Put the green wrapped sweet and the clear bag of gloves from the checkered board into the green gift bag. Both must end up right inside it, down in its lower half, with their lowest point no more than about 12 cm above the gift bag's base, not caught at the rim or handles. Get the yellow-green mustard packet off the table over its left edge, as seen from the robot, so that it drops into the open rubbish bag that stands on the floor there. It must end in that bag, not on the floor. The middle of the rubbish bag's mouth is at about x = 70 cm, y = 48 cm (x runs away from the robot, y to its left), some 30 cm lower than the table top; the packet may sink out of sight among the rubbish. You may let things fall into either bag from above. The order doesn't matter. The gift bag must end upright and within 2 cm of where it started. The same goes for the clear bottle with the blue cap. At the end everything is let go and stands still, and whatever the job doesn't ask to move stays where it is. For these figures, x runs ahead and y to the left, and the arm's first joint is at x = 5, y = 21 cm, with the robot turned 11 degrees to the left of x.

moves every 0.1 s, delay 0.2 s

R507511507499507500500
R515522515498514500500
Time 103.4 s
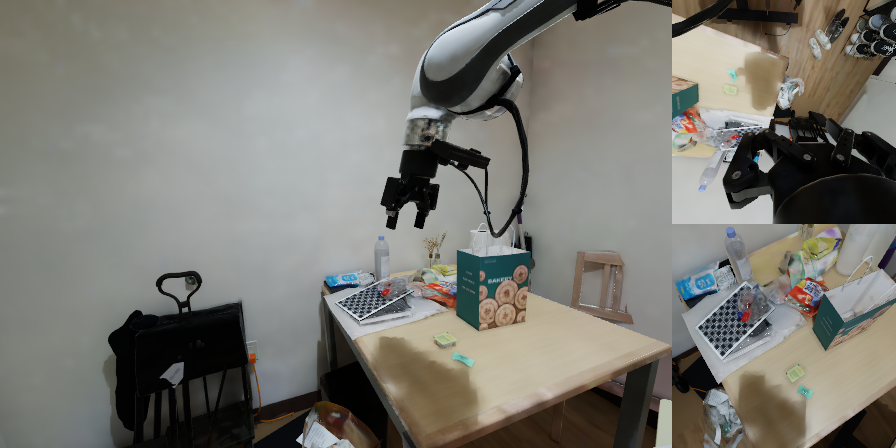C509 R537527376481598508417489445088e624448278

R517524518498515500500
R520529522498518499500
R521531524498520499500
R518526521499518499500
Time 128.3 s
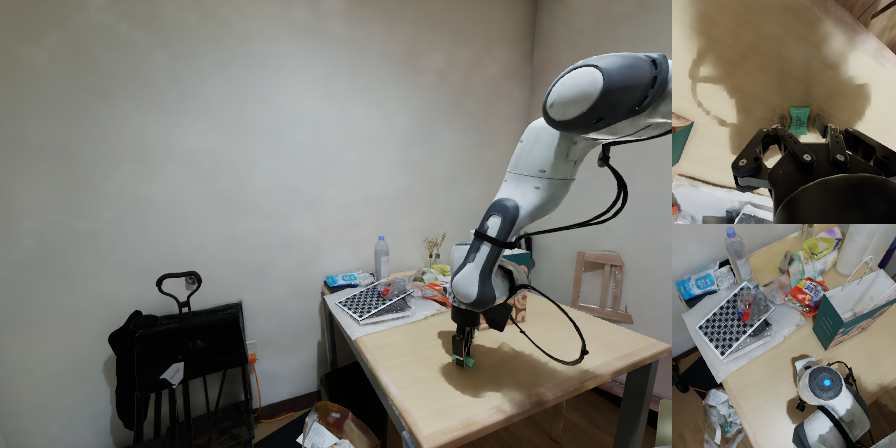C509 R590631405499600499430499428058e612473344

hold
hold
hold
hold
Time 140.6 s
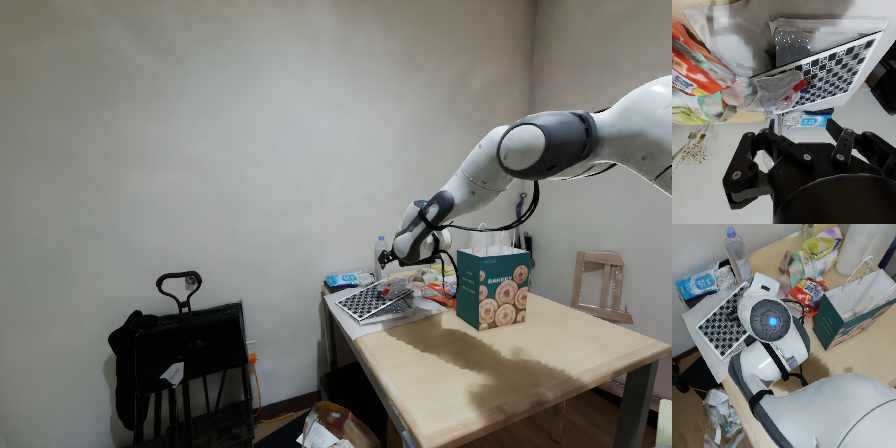C509 R557587487484579559403498476089e598488352

R500502508502501498500
R500502507
R500503506
R499503504
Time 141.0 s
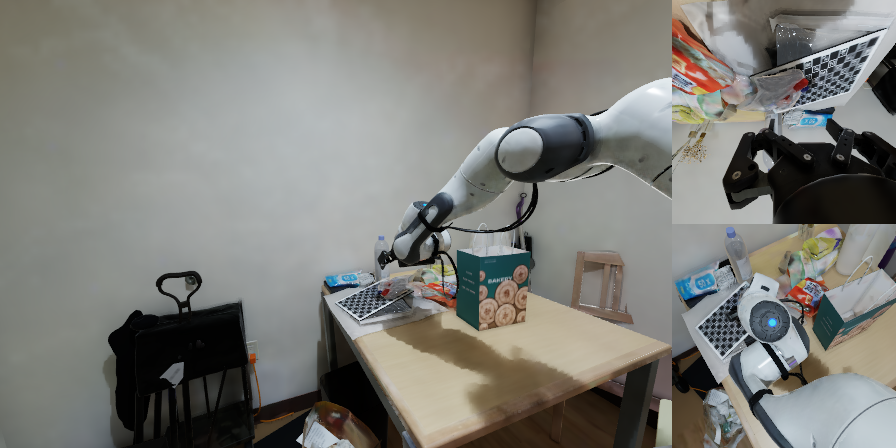C509 R557587488485578560403499476089e597489353

R500502503
hold
hold
hold
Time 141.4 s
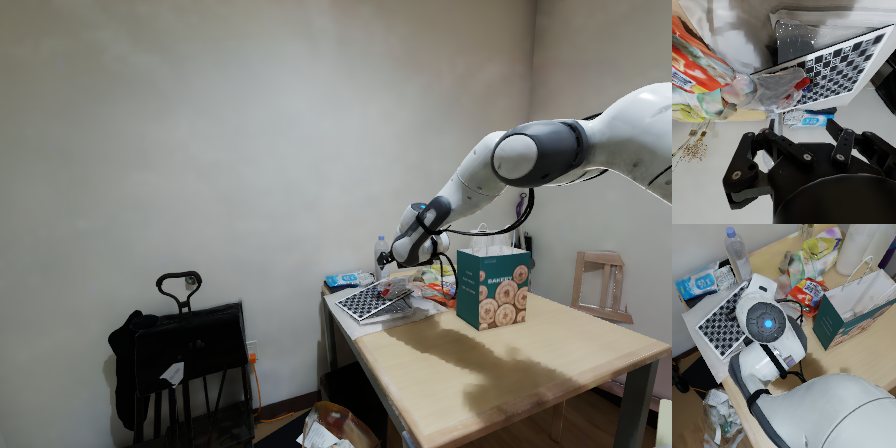C509 R557588489486578561403500476089e596490353

hold
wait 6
R503510509505497500500
R505520520511495499500
R506523521511495499500
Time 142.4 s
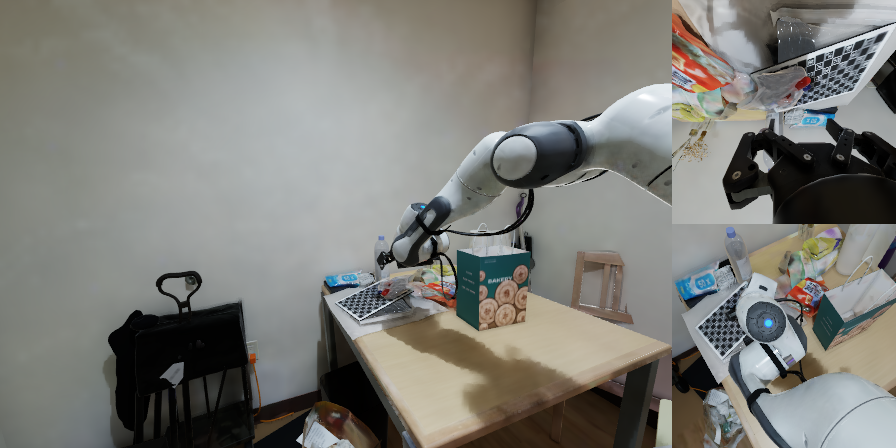C509 R557588490485577562403501476089e596492354

R507532528513494498500
R506533534515492497500
R505528535515492497500
R504530536514493498500
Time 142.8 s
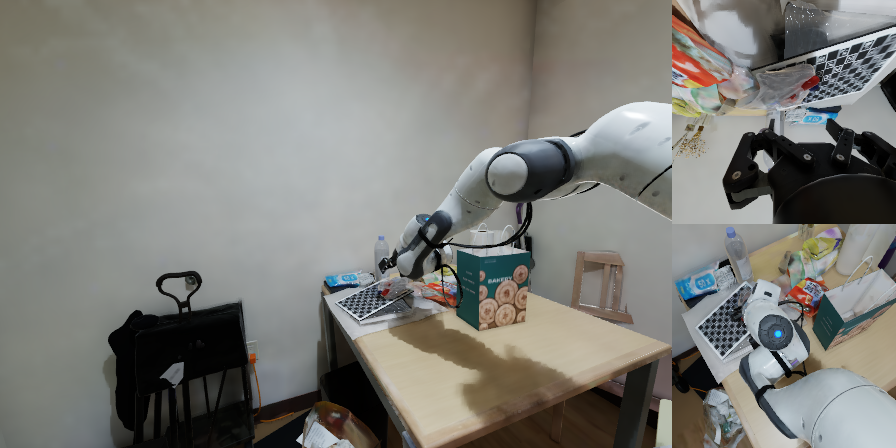C509 R558594494483571568404503473089e597498357

R503529536513494498500
R501526534512495498500
R500521530510495498500
R498517525508496499500
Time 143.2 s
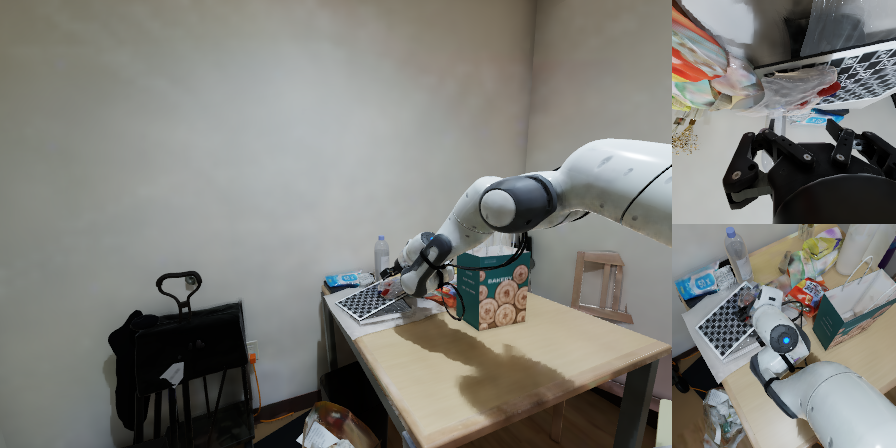C509 R560603501480563575405508468089e598513362

R498514522506497499500
R498510519504498500500
R498509516503499500500
R499509514
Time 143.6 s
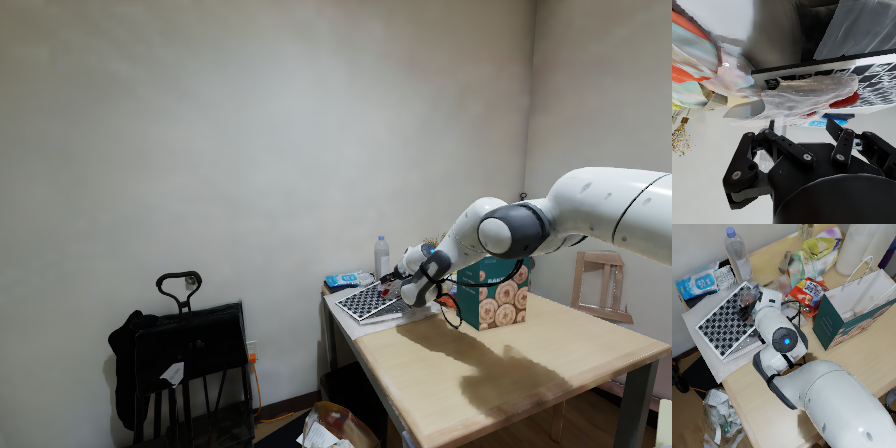C509 R560609507479559578406511466089e599526364

R500510512
R501510511
R501510511
R502508510
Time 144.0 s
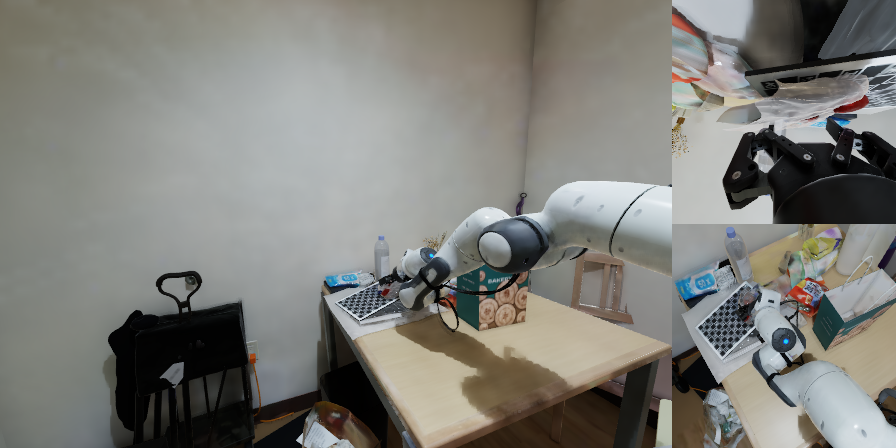C509 R559611509478557579406511466089e600533364

R502506508
R503504506
R503503505
R503502504
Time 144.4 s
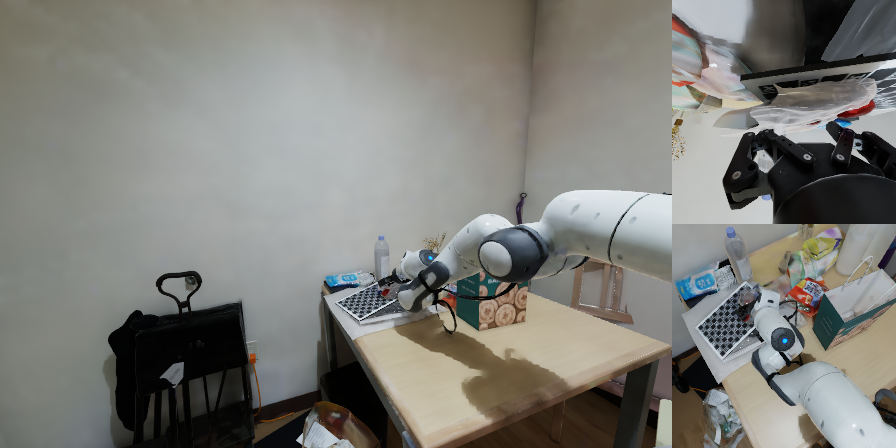C509 R559613510478557579406511467089e600536364

R502502504
R502502503
R501501502
hold
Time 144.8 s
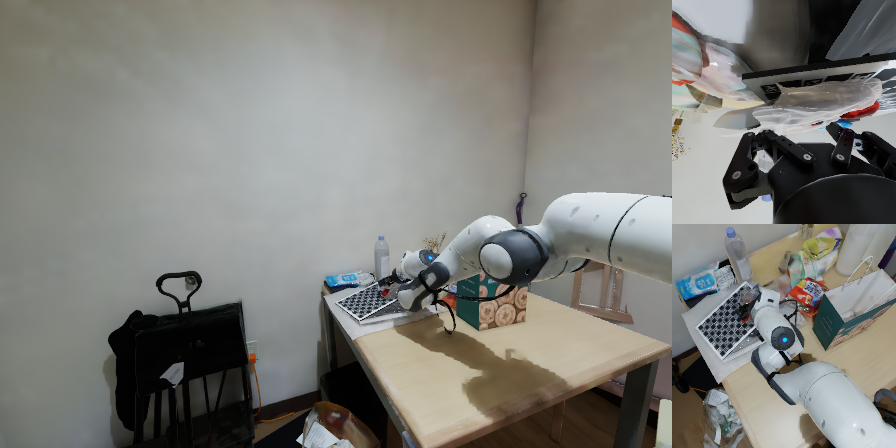C509 R559613511478557579407511466089e601538364

hold
hold
hold
hold
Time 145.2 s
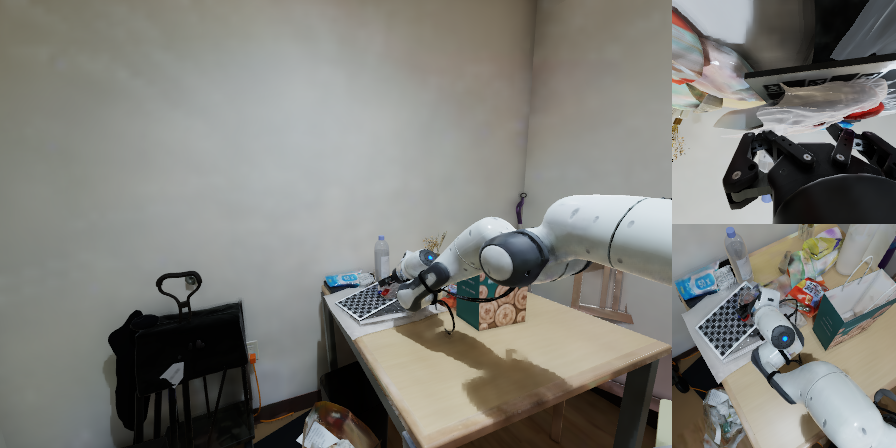C509 R559613511478557579407512466089e601539364

hold
R500500500500500500460
R500500500500500500460
R500500500500500500460
R500500500500500500460
